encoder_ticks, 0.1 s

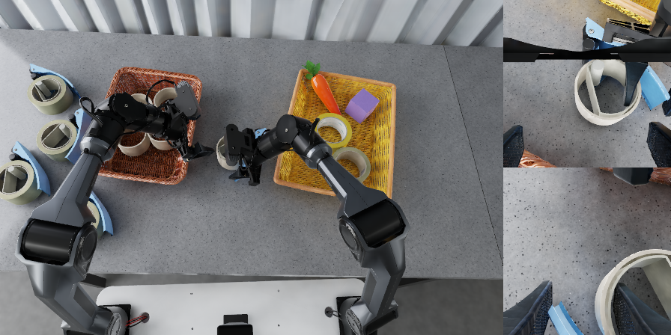R joints 24 116 -89 39 60 -88, 355 -1 55, -4 59 -80, 100 8 1, 44. L joints -12 111 -93 -42 63 72, 412 74 130, 22 -63 -74, -94 -33 0, 96. Camera -2 -1 868, 40 -5 -92, -4 -100 4
2325,3368,1037,2488,2735,1044,44,1908,3311,985,1571,2764,2863,96

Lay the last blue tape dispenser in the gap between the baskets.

2326,3370,1039,2484,2736,1047,33,1908,3311,985,1571,2764,2863,96
